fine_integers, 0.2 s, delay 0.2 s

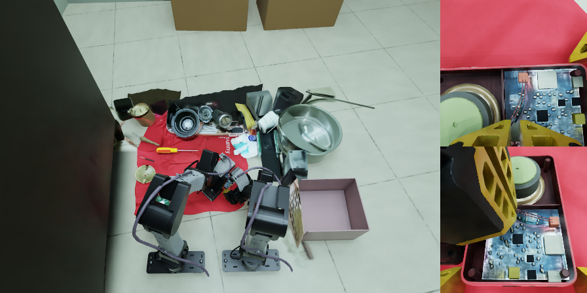R 287 -80 19, 57 58 -57, 70 -71 -3, 69. L 316 -36 26, 36 -40 -84, -74 -67 0, 4. Camera -152 -36 997, 54 0 -84, -2 -100 -2
28660,-8049,1931,-23217,-9287,-11910,6857,31578,-3573,2567,25710,-11400,7471,412

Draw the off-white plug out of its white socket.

28794,-8487,1783,-23547,-9178,-11899,5796,31133,-3393,2414,25828,-11334,7237,0
